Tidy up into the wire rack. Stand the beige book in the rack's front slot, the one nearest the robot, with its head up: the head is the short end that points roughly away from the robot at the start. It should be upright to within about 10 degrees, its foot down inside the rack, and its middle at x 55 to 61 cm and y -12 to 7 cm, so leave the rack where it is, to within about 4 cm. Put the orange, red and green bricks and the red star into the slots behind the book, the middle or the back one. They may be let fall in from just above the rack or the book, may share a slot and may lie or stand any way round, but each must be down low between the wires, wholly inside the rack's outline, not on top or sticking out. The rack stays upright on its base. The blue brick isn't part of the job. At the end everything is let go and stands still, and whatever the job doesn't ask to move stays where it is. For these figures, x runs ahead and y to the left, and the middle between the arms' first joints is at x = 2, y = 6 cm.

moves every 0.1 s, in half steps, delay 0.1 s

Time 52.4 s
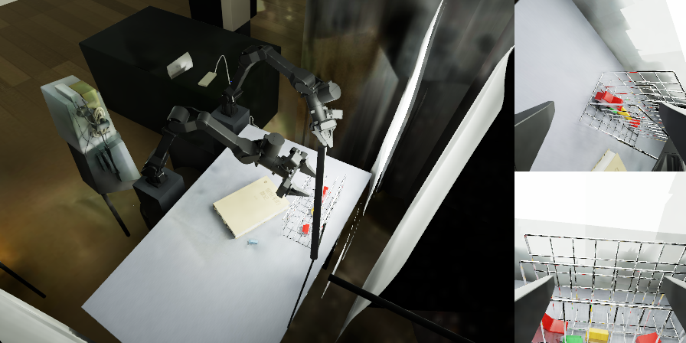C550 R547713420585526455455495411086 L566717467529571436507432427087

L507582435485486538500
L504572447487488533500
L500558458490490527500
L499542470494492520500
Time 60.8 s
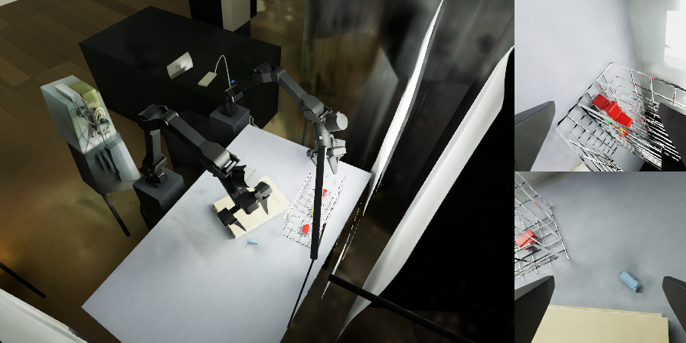C550 R499727394542585468420518442086 L567735452516570431535430437086

R495552503525500539500
R489552505524500537500
R487544506521500534500
R488536508518500529500
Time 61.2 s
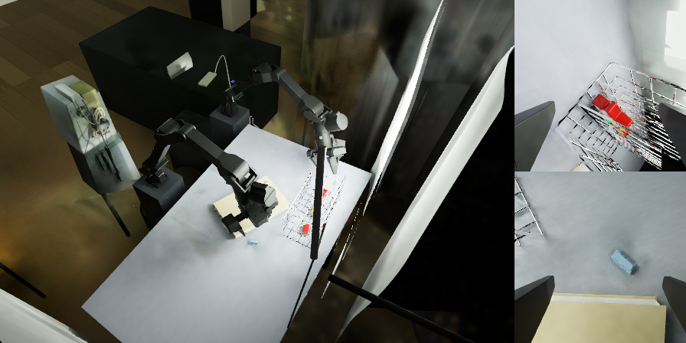C550 R498737394518597483417506444086 L567735452516570431535430437086

R488526508513500523500
R491516504509502514500
R496508502503502505500
hold
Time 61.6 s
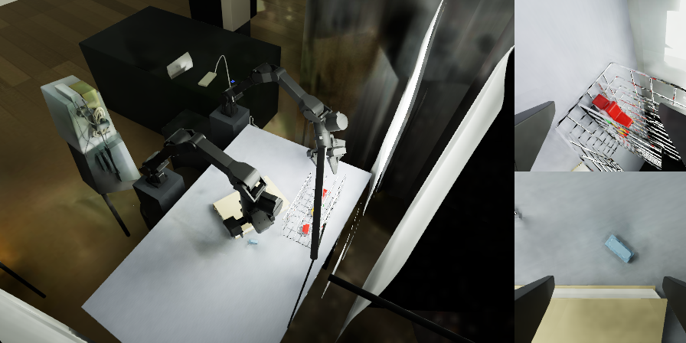C550 R496742396505600492417500444086 L567735452516570431535430437086

hold
hold
hold
R500510500
R500520500
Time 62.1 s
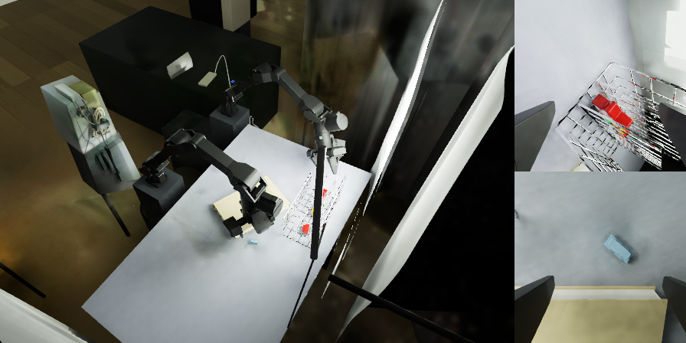C550 R496742396505600492417499444086 L567735452516570431535430437086

R500526500
R500528500
R501528502
R501526502
